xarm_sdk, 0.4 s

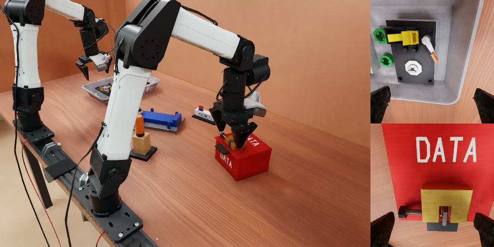R 365 -315 110, 4 0 -100, -33 -94 -1, 91. L 333 389 119, 10 5 -99, -100 0 -10, 90. Camera -183 -695 521, 60 62 -50, 72 -70 0
right.set_servo_cartesian([364.6, -314.7, 109.9, -179.5, -2.2, -19.4])
right.set_gripper_position(848)
left.set_servo_cartesian([333.0, 389.3, 119.3, -174.4, 2.8, -89.7])
left.set_gripper_position(842)

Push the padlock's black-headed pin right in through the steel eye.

right.set_servo_cartesian([363.6, -314.8, 97.7, -179.8, -0.4, -18.9])
right.set_gripper_position(850)
left.set_servo_cartesian([333.0, 389.3, 119.3, -174.4, 2.7, -89.7])
left.set_gripper_position(849)
